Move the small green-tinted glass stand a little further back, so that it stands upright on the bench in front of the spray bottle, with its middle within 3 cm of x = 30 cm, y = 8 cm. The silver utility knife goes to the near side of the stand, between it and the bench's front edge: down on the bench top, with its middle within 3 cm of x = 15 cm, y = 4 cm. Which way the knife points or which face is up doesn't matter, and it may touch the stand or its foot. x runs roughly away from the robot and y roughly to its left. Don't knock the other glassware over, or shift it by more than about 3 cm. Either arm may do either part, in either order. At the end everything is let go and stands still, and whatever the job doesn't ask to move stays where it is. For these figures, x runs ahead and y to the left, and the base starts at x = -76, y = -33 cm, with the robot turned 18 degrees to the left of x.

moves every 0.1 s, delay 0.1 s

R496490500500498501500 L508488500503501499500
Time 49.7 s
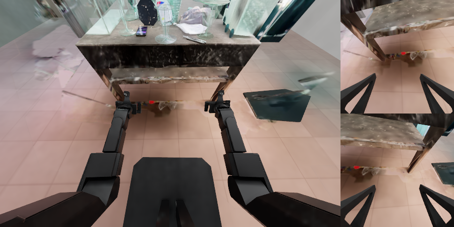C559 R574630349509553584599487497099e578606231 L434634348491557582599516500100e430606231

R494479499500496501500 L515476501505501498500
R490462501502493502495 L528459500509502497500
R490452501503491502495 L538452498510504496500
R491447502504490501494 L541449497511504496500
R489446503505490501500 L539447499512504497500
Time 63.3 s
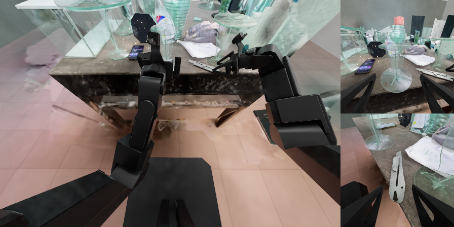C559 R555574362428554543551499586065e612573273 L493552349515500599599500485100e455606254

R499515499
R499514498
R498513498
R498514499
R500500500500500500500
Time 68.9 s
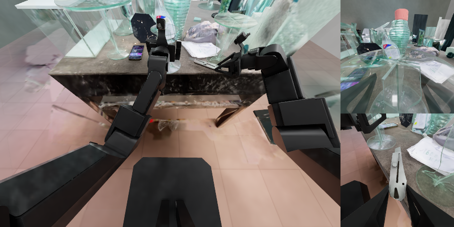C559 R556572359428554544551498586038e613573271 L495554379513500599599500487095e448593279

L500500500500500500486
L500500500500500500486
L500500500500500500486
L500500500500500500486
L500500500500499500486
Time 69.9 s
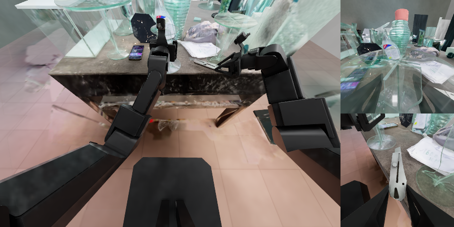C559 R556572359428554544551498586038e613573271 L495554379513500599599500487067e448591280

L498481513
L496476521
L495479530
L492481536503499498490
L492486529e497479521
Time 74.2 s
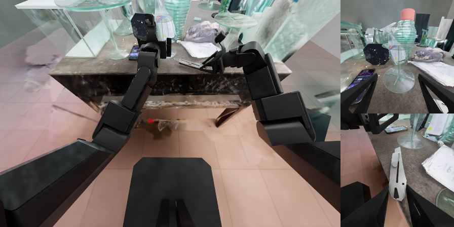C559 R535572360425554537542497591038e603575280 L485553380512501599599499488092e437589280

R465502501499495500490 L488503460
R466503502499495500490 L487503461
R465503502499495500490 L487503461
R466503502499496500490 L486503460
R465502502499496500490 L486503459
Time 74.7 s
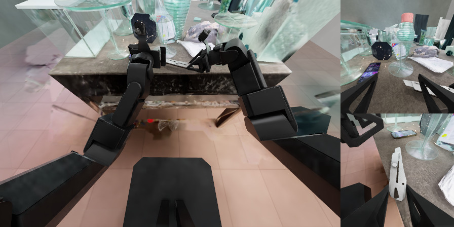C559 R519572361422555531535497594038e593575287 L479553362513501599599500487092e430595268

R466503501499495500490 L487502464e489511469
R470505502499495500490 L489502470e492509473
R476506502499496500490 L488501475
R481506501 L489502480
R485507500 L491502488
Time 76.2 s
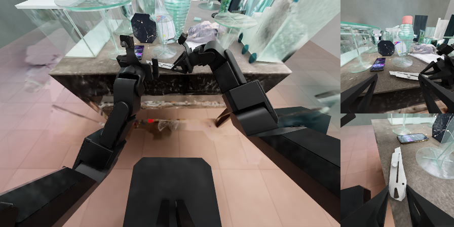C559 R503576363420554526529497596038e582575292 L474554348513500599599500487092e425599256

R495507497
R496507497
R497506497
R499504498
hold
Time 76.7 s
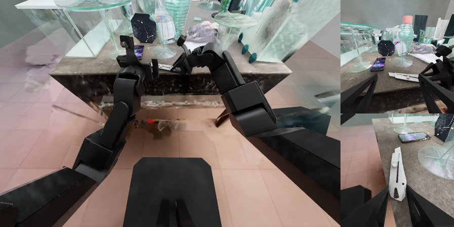C559 R502577362420554525529498596038e581576292 L474554348513500599599500487092e425599256

hold
hold
R500500500500499500523
R500500500500499500523
R500501501500500500517
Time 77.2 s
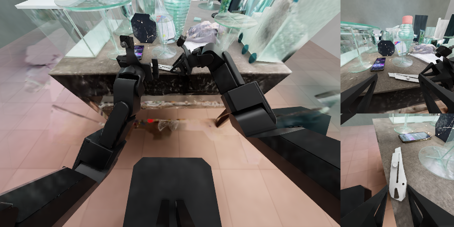C559 R501577362420554525528498596050e581576292 L474554348513500599599500487092e425599256

hold
hold
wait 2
R502492500
R504485499
R508474493501502501500
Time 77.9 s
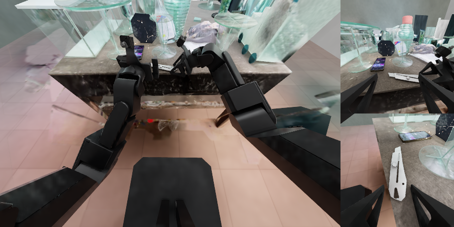C559 R501577362420555524528499596059e582576291 L474554348513500599599500487092e425599256

R512465488502504503500
R519460475504508505508
R528465467504513506508
R525470463504511506508
R520470467505509505500e521512476
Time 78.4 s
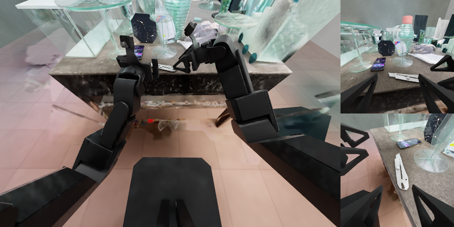C559 R507565353422551535542502591066e585581286 L474554348513500599599500487092e425599256

R513477481505505503500e517501489
R510488490504501500500
R503497496
R503499497
R503499497
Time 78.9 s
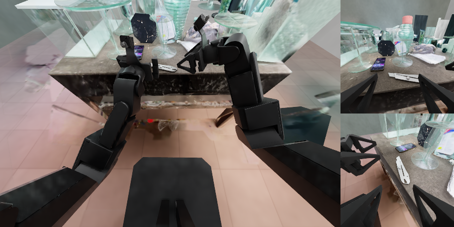C559 R511558348423547542548500588069e589583281 L474554348513500599599500487092e425599256

R503499497
R503499498
R503499499
R503499500
hold
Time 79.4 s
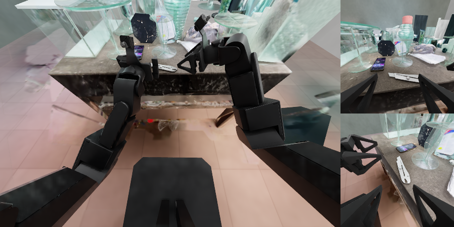C559 R511558347422547542547500588069e589583280 L474554348513500599599500487092e425599256

hold
hold
hold
hold
hold
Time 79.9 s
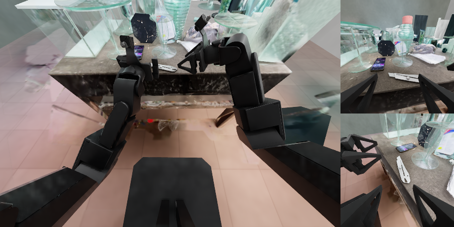C559 R511558347422547542547500588069e590583280 L474554348513500599599500487092e425599256

hold
hold
hold
hold
hold
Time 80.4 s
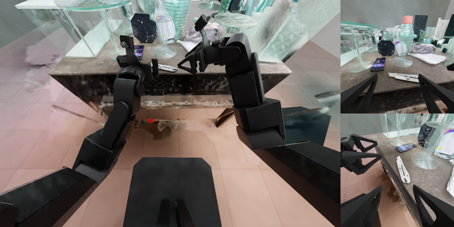C559 R511558347422547542547500588069e590583280 L474554348513500599599500487092e425599256

hold
hold
hold
hold
hold
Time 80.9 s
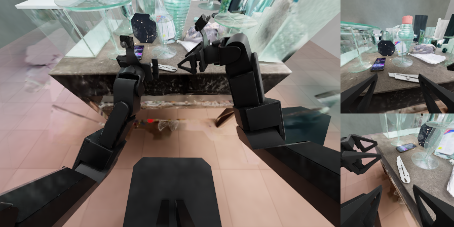C559 R511558347422547542547500588069e590583280 L474554348513500599599500487092e425599256

done
